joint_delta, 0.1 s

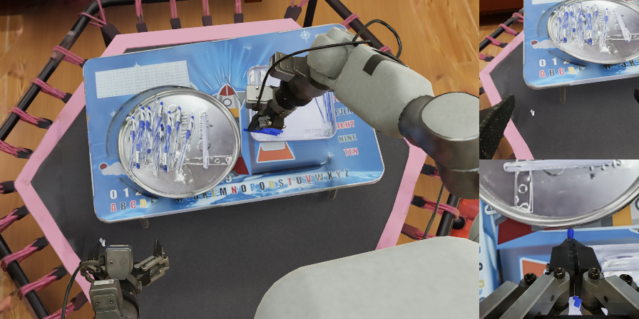R joints 3 79 -77 24 48 -5 -51, 630 -59 46, 10 45 -89, 98 -22 0, 4. L joints 92 -69 -24 -114 -18 25 -5, 410 217 128, 78 -10 -61, -13 -99 0, 100. Camera 22 93 1262, 41 -9 -91, -21 -98 0

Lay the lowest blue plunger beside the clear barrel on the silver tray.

R500496499507500496504496
